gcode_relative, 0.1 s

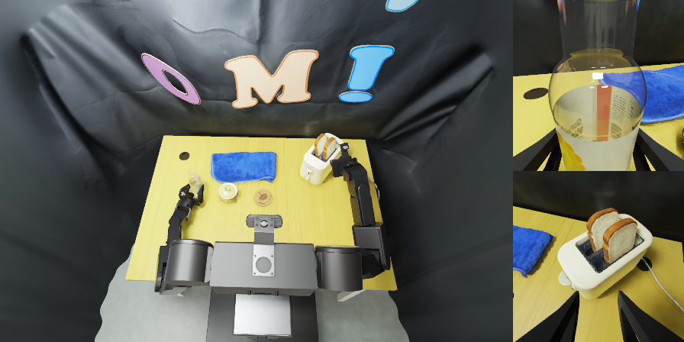R 499 -310 264, 76 20 -61, 25 -97 0, 37. L 485 329 67, 96 -26 -4, -26 -97 0, 61. Camera -177 4 1264, 53 2 -85, 2 -100 -1

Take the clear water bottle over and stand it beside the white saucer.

T1 G91 G1 X0.0 Y0.0 Z0.0 A0.0 B0.0 C0.0 S37.2
T2 G91 G1 X0.4 Y-0.3 Z-0.3 A0.0 B0.0 C0.0 S57.3
